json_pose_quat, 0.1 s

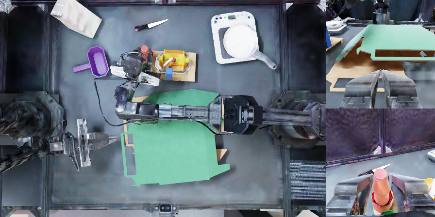R 222 68 114, 91 -25 -34, -27 -96 -2, 23. L -62 172 70, 10 -98 -19, -99 -10 1, 0. Camera 2 4 852, 4 1 -100, 0 -100 -1
{"right": {"position": [0.222, 0.068, 0.114], "rotation": [0.072, 0.810, -0.118, 0.571], "gripper": 0.023}, "left": {"position": [-0.062, 0.172, 0.070], "rotation": [0.428, 0.576, -0.514, 0.470], "gripper": 0.000}}

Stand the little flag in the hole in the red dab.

{"right": {"position": [0.224, 0.066, 0.106], "rotation": [0.076, 0.809, -0.116, 0.572], "gripper": 0.007}}
